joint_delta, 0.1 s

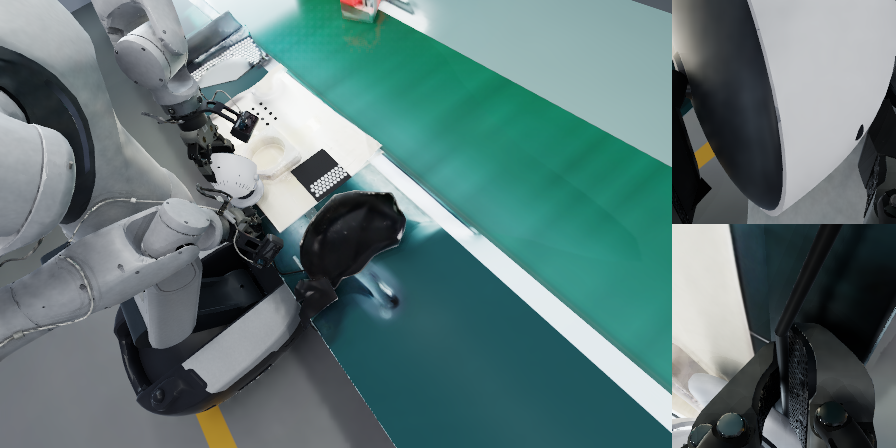R joints -146 -89 84 -137 -2 43 10, 144 -144 11, 45 27 -85, -88 -3 -47, 3. L joints -30 -91 38 -120 -71 30 -15, 151 -35 120, -17 -16 -97, -64 -73 24, 68. Camera 187 -578 625, 14 43 -89, 78 -60 -16

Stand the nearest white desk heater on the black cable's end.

R500500500500500500500497 L510514519507521467490459
